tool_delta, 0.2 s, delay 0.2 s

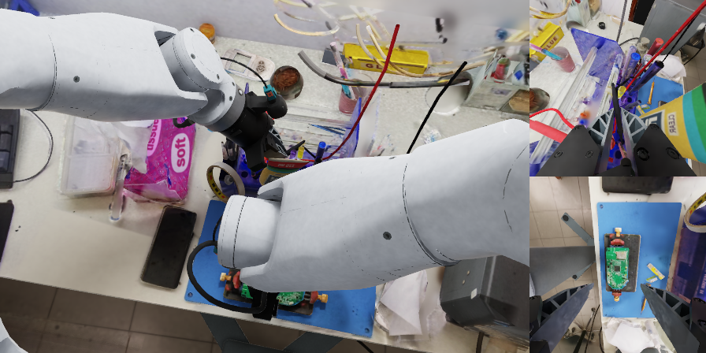R 14 671 102, 5 100 -1, 19 0 98, 72. L 27 641 311, 56 82 -4, 12 -13 -98, 11. Camera 790, 0 92 39, 100 0 0

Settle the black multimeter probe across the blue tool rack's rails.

R500499499500500500499 L502505489500500500493
